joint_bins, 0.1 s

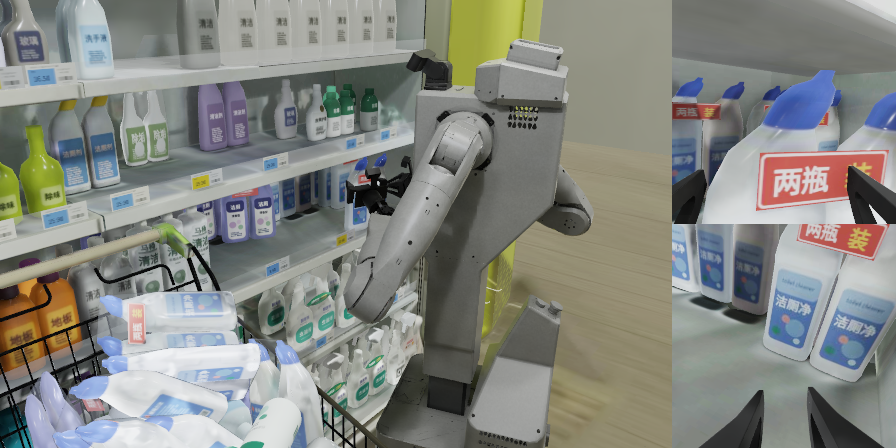R joints 52 -5 -16 149 -4 -17 8, 328 -293 427, 98 1 -18, 5 -98 18, 27. L joints 20 45 -71 -134 27 -13 -30, 355 -83 499, 64 -69 32, -75 -66 7, 87. Camera -272 1676 1031, 35 -87 -34, -93 -38 0

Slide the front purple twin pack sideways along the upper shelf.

128 128 128 128 128 128 128 76 128 134 128 125 133 129 131 251
